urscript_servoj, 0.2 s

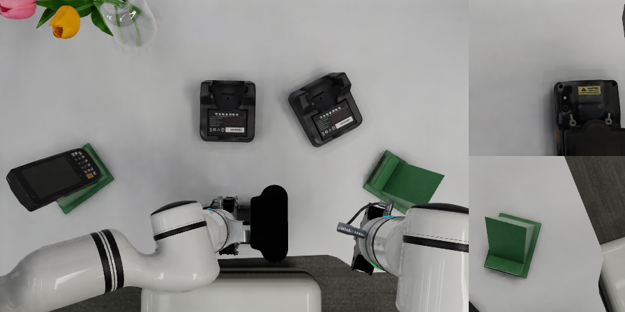R joints 59 76 -141 -108 -103 -87 8, 245 -184 198, -3 -8 -100, -95 31 0, 0. L joints -69 -111 157 66 111 54 -162, 262 -5 55, -1 -17 -98, -100 2 0, 55. Camera 296 -4 878, 10 -1 -99, -3 -100 0
servoj([1.0360, 1.3185, -2.4650, -1.8847, -1.7947, -1.5142, 0.1418]) # right
rq_move(255) # right
servoj([-1.2021, -1.9339, 2.7334, 1.1453, 1.9357, 0.9476, -2.8333]) # left
rq_move(24) # left

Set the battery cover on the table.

servoj([-1.2068, -1.9346, 2.7322, 1.1423, 1.9338, 0.9506, -2.8325]) # left
rq_move(197) # left
